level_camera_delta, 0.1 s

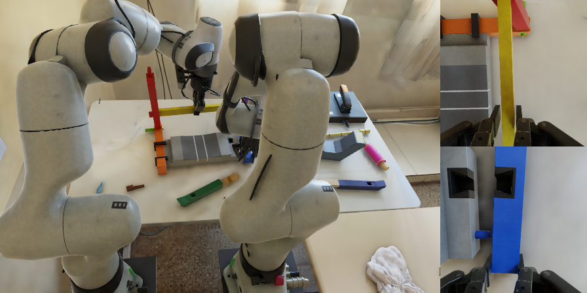R 167 904 757, 0 100 0, 98 0 21, 32. L -36 793 900, -12 99 -1, -18 -1 98, 23. Camera 922, 5 74 67, 100 -7 0

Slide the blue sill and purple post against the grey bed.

R500501500500500500469 L502499501500500499513
